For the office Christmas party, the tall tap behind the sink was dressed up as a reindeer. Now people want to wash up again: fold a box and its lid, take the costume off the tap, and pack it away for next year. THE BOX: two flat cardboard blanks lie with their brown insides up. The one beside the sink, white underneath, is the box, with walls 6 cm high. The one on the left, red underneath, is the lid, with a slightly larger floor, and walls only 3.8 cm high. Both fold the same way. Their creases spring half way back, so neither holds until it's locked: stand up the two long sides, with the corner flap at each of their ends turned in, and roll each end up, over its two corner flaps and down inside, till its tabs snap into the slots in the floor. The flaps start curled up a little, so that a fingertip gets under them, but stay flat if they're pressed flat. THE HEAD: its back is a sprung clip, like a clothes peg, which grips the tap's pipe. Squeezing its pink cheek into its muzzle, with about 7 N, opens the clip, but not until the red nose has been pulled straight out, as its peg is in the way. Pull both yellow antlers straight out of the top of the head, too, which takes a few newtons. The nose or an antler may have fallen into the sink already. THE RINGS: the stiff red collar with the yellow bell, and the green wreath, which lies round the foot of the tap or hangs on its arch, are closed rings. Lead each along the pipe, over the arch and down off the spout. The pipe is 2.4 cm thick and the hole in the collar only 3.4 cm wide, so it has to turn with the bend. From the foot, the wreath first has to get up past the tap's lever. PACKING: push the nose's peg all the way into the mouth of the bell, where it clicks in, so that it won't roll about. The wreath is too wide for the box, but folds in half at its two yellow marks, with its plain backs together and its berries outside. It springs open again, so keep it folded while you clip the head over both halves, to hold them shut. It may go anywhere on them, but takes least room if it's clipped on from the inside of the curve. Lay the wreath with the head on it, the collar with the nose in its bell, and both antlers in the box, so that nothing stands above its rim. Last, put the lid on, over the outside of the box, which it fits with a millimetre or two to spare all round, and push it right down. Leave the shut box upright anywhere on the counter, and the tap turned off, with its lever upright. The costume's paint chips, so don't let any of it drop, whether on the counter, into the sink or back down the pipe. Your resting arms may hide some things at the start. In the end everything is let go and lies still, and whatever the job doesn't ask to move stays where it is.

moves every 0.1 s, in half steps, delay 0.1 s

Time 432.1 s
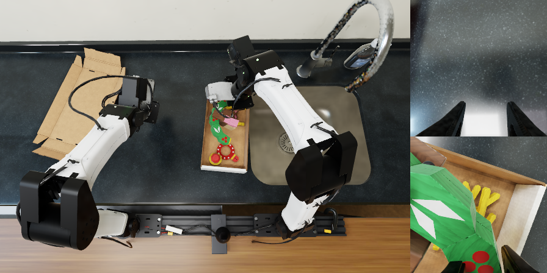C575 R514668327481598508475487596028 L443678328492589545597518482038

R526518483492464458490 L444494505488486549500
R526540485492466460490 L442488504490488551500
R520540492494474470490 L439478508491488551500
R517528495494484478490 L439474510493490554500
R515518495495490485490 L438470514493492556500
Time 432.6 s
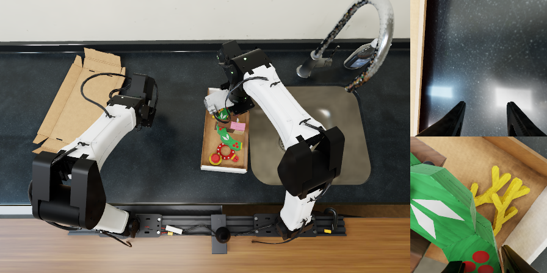C575 R518670324498600502458497591028 L432682323465589528590541483038

R511516494495492487490 L438468516495494554500
R509516494494494489490 L455466519500496541500
R507516493494494489490 L461472523503498533500
R507516493494496491490 L464478525505498527500
R507516493494496491490 L465484523505498524500
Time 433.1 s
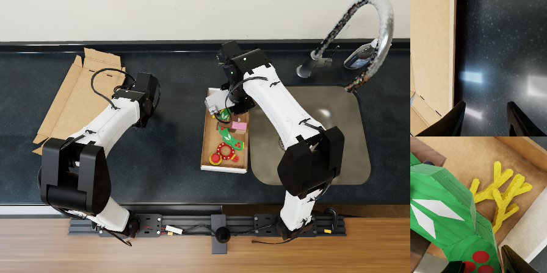C575 R518670324500600503456497590028 L423682322443580519577560479038

R506516493494496491490 L468484524506498520500
R506516493494496491490 L468482524507496518500
R506516493494496491490 L471486521505496517500
R506516493494494491490 L473486523507498516500
R506516493494494491490 L474484525507498516500
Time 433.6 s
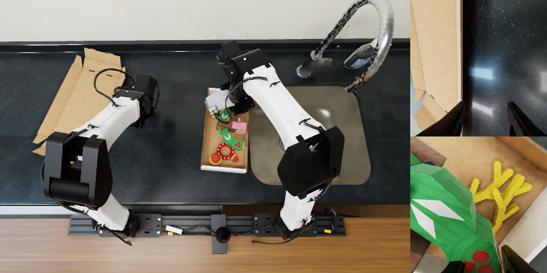C575 R518670324500600503456498590028 L419683322438577517573564477038

R505514495495496493490 L477482522507498516500
R505510497495496493490 L482484519505498513500
R505508495495496493490 L488482520508498510500
R505508497495496493490 L490482520511496508500
R502508498497498493490 L490482520511496508500
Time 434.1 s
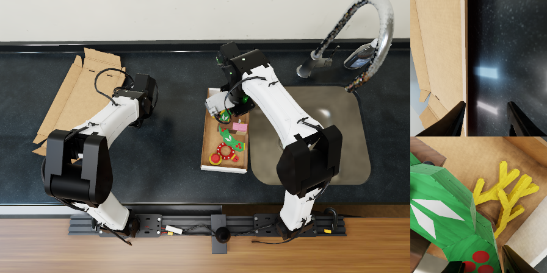C575 R519671323502600501455500589028 L417684323435575516571567476038

R502508500499498494490 L490482520511496508500
R502506500499498496490 L490482520511496508500
R502506500499496496490 L490482518509496508500
R502506498497496495490 L490482518509496506500
R502506498497498495490 L492482519509496506500
R502506500 L492482519509496506500
R502506500 L492482519509498506500
R502506500 L492482519509498506500
R502506500 L492482519509498506500
R502504502 L492482519511496506500
L494482519511496506500
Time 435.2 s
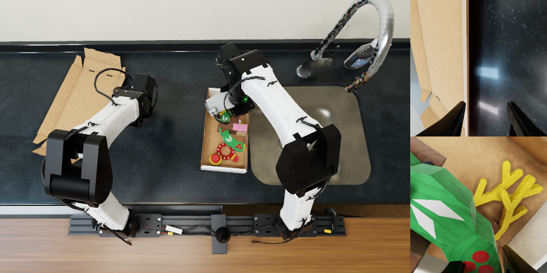C575 R519672323502600500455501589028 L417684323435574517570567476038

L492482517509496506500
L494484517509496506500
L494484517509496506500
L495484515509496506500
R499498504 L495486515507496504500
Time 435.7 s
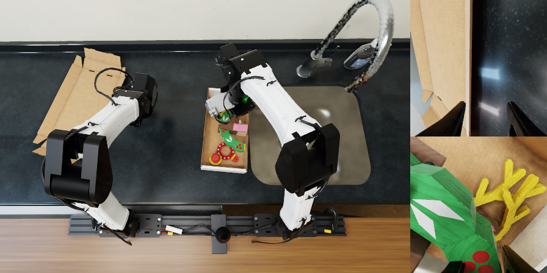C575 R519672323504600499455503589028 L417683323434573517570568476038

R498496502 L495486515507496504500
L495486515507496504500
L495488513507496504500
L495488513507496504500
L495488513507496504500
L495488513507496504500
L495488513507496504500
L496488511507498504500
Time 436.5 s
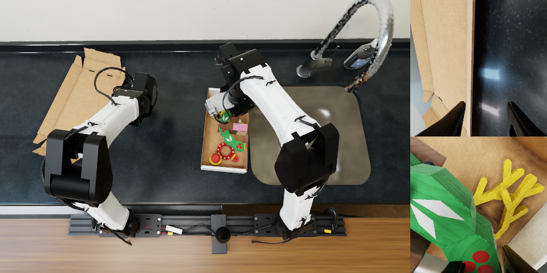C575 R519672323504600499455502589028 L416683324434573518569568477038

L496492507505498503500
L497496504
L500496502
L500496502
L500498502
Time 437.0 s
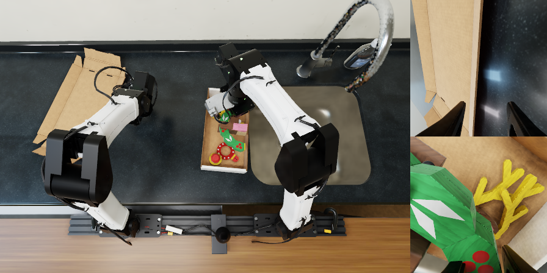C575 R519672323504600499455502589028 L416682325433572519569570479038

L500498502
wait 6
R493518496
R485536493
R488556489
R498570481495500497490
R506558481493502496490
R510554484493504496490
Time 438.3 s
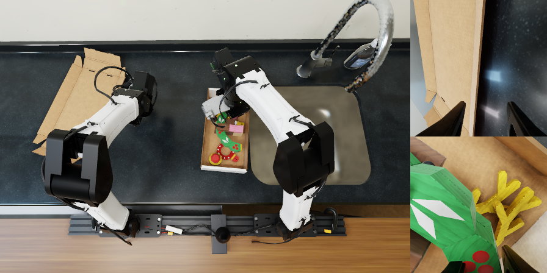C575 R516678323503600502453500588028 L416682325433572519569570480038

R507550485495504497490
R507550485495504497490
R510548484493504496490
R509538486493504496490
R509536486495504497490
